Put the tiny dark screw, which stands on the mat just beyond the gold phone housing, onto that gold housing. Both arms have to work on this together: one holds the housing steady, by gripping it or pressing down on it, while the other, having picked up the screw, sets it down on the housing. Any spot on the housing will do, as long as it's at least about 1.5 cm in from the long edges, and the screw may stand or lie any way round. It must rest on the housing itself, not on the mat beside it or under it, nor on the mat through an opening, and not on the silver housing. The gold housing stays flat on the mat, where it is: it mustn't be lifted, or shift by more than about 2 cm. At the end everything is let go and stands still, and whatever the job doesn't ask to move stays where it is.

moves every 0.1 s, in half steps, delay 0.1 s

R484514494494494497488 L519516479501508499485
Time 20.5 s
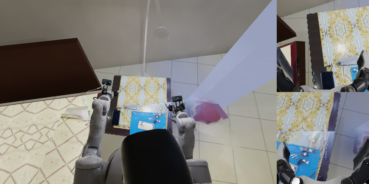C564 R571754348492556582599500510126e577752226 L449746375514558580599499483126e427738253

R467530486488488495488 L538532459504516498485
R448548479481480491473 L557556433504524498464
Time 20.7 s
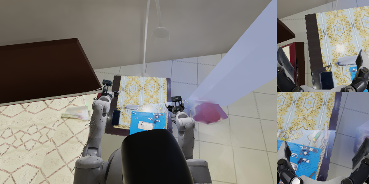C564 R569755347490558581599499513119e577752226 L452747373518556581598499479117e427738250

R438560476478476488479 L570568418506530497472
R432566473477472487466 L578580406504532496460
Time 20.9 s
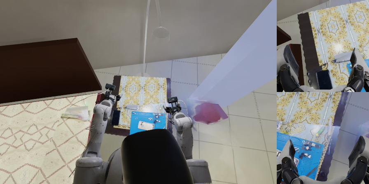C564 R564761345487564575598497520103e578751226 L458752367526554580596499470096e426739243

R428568472475472488476 L580586405504534496469
R428568472475472488465 L580588405504534496460
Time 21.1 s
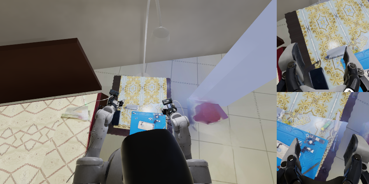C564 R557767342483571568595495530083e579751228 L466760358536551578591498459071e424740234

R428570472475470488476e513498531 L577592405506534497466
R431572472474470487465e511498538 L577594405506534497460
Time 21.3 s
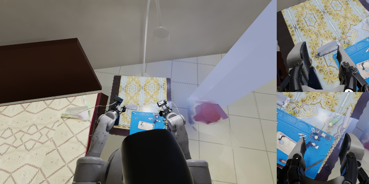C564 R550774339479577560592494540062e579751230 L474767350546548575586498449045e423739228

R431572472474472487476 L577598405504534496468
R430570473475472488484 L577598405504534496474
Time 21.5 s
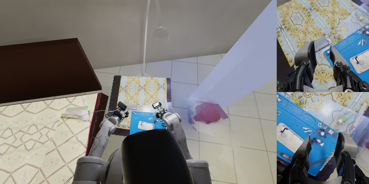C564 R543782336477584550587494549040e580751234 L482776341555544570579499439018e422738223

R428570472475472488495 L576600406503534497489
R437566474477474490500e491496548 L567592415503532497500
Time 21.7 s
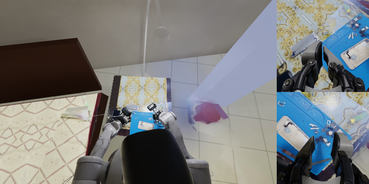C564 R536789333477588540581495558031e578751237 L490785332564542564571499430000e421737222

R442560477478476491500e495494550 L561582425503530497500
R460548485484480491500 L546566444503524497500
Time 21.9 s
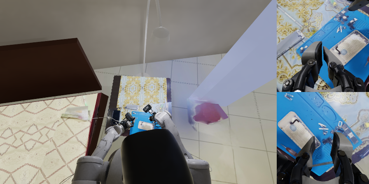C564 R530795331476592531576498566030e577751242 L497793324572540558563500422000e421738222

R466538487487484493500 L538554456501518499500
R476524491490490496500 L526534472501510499500
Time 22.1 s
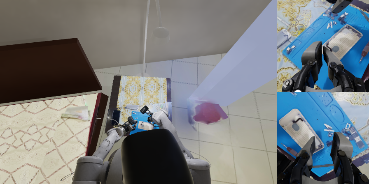C564 R526800329477594525571499570030e576750245 L501799319576538552556500417000e421738224

R484514494494494497500 L518520481501508499500
R493506499e513494515 L507510493
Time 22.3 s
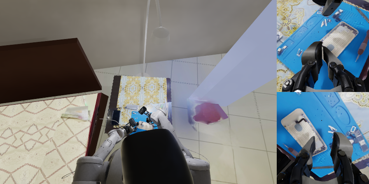C564 R524802328478595521569500573030e575750247 L503802316578538550554500416000e422738225

R496502499e516496512 L503504500
R504500501
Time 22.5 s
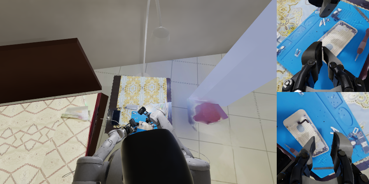C564 R523802328477595520568501573030e575750248 L503803316579537549553501415000e422738226

hold
hold
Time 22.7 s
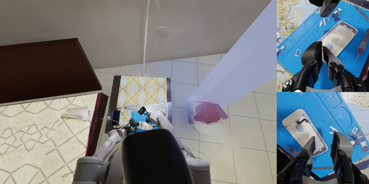C564 R523802328478595520568500573030e576750249 L504803316579537549553501415000e422738226

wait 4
R490526507490500488486 L524510506
R482550513478498474486 L549522515
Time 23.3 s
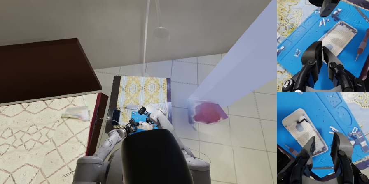C564 R523803328479596519568500573028e575749250 L504803316579538549552501415000e423739226

R478558515473496473486 L553530516
R484554515476496475493 L540538515
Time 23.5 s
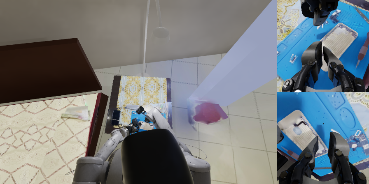C564 R521809329488599511568500574016e570748256 L510806317579537549552501415000e427740229

R493540507485498481500e467472559 L522536509
R497526503491498486500e482478540 L509526505
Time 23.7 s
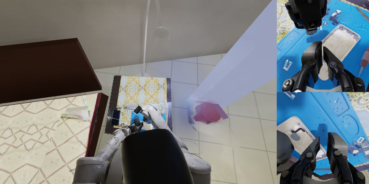C564 R520813330495600503567501574012e565745263 L513809318579537549552501415000e430741232

R500512503495498493500 L500512503
R499504501 L499504501
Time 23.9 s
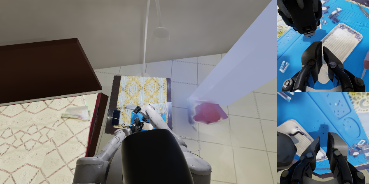C564 R520816331500600501567500575011e563743266 L514811319579537549552501415000e431742233

hold
hold
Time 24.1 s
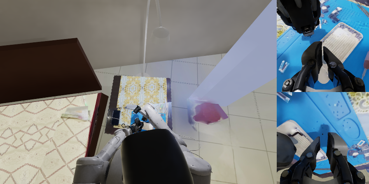C564 R520816331500600501567500575011e563743267 L514812319579537549552501415000e432742233

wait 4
R500506500
R500512500
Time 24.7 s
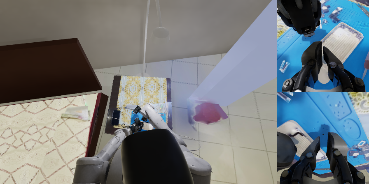C564 R520816331500600500567500575011e563743267 L514812319579537549552501415000e432742233

R501514499
R501510499
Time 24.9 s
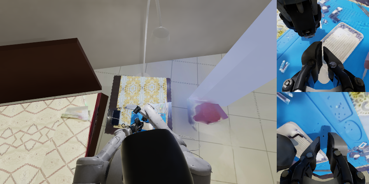C564 R519817331500600500567500575011e563743267 L514812319579537549552501415000e432742233

R503508500
R500510500e510494510
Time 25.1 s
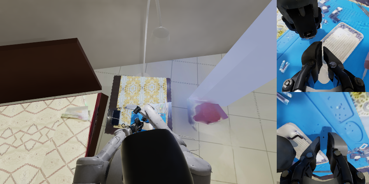C564 R519818331500600500567500575011e563742267 L514812319579537549552501415000e432742233

R500508500500500500495e512494511
R507504501501500499495
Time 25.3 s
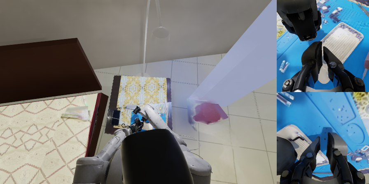C564 R519819331499600500567501575010e563742268 L514812319579537549552501415000e432742233

R507502498500500497495
R504502498499500499495
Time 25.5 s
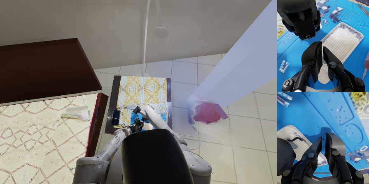C564 R519819331499600501566500575003e564742269 L514812319579537549552501415000e432742233

R504502498
hold
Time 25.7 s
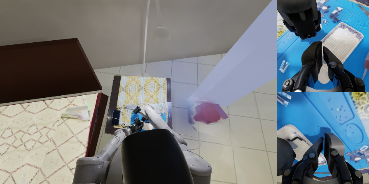C564 R519819331500600500566500575001e564742269 L514812319579537549552501415000e432742233

hold
hold
R503502500500500500505
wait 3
R501486499
R501470499
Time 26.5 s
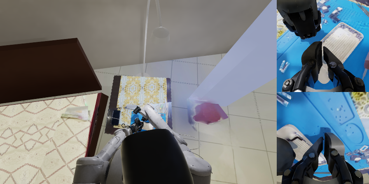C564 R520819331500600500566500575001e564742269 L514812319579537549552501415000e432742233

R494472503
R493486505
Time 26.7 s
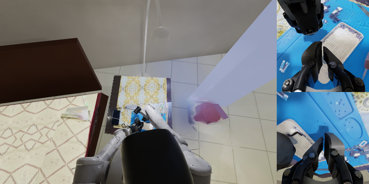C564 R520816330500600500566500575001e565742268 L514812319579537549552501415000e432742233

R497496503
R497496503
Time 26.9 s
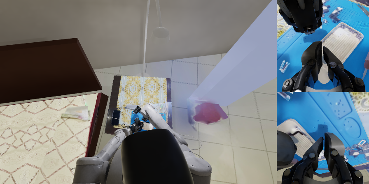C564 R520815331500600500566500575001e565742268 L514812319579537549552501415000e432742233

R496496502
R496496502
R496496502
R496498502
R499498501
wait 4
R511498467500508500500 L500502500
R526496434500516500500 L500506500
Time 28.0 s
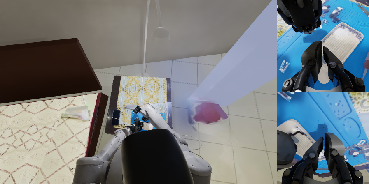C564 R520815330499600500568501574001e567742268 L514812319579537549552501415000e432742234

R538504421500512497500 L500506500
R531508425500508497500 L500504500
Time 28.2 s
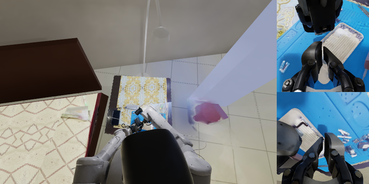C564 R523814323499600500573501569001e575743266 L514812319579537549552501415000e432742234

R519512447501506499500 L499504499
R513514466500504500500 L499504499
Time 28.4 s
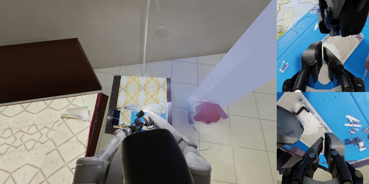C564 R525815317499600500575500566001e581743263 L514812319579537549552501415000e432742234

R506512484e521490506 L499504499
R503510494e519484520 L499504499
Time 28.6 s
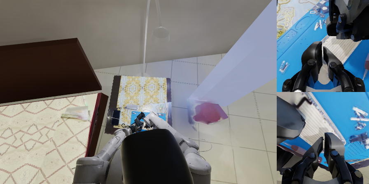C564 R526816314499600500576501565001e583743262 L514812319579537549552501415000e432742234

R506504503
R506504503
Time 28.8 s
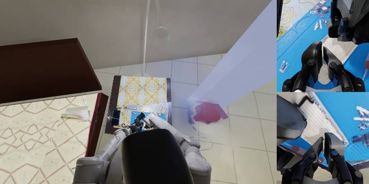C564 R526817313499600500576501565001e585742264 L514812319579537549552501415000e432742234

R504504501
R503502500
